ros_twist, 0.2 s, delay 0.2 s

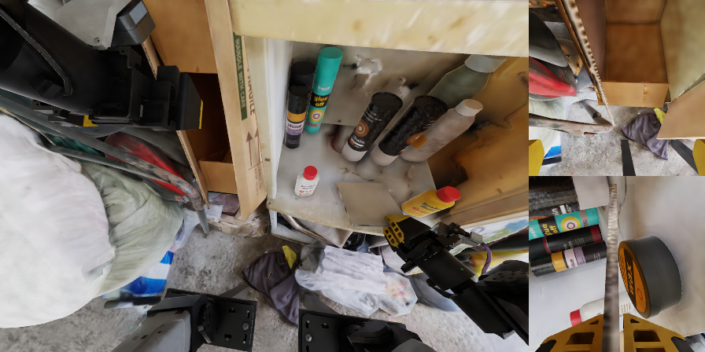R 233 -239 60, 84 47 -29, -33 0 -95, 6. L 271 189 302, 47 -1 -89, 0 -100 1, 93. Camera 108 12 454, 48 10 -87, 11 -99 -6

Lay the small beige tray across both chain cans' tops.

right_twist: {linear: {x: 0.037, y: -0.016, z: 0.130}, angular: {x: -0.08, y: -0.59, z: -0.01}}
right_gripper: {position: 0.001}
left_twist: {linear: {x: 0.000, y: 0.000, z: 0.000}, angular: {x: 0.00, y: 0.00, z: 0.00}}
left_gripper: {position: 0.093}
